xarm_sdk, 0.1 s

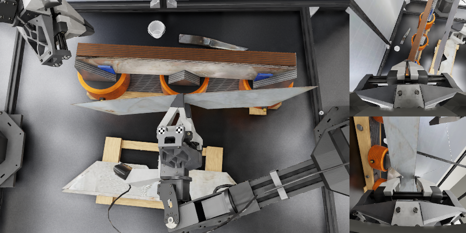R 51 -32 229, 100 -5 -8, 9 26 96, 43. L 196 149 264, 23 -62 -75, -96 -27 -8, 0. Camera -129 -23 805, 26 1 -97, -1 -100 -1
right.set_servo_cartesian([50.9, -32.0, 229.4, 94.9, 15.4, 88.6])
right.set_gripper_position(567)
left.set_servo_cartesian([196.3, 149.2, 264.3, -173.9, -40.9, -78.5])
left.set_gripper_position(0)

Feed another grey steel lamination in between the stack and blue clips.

right.set_servo_cartesian([77.4, -31.6, 234.1, 88.5, 4.6, 86.0])
right.set_gripper_position(395)
left.set_servo_cartesian([196.3, 149.2, 264.0, -173.9, -40.8, -78.5])
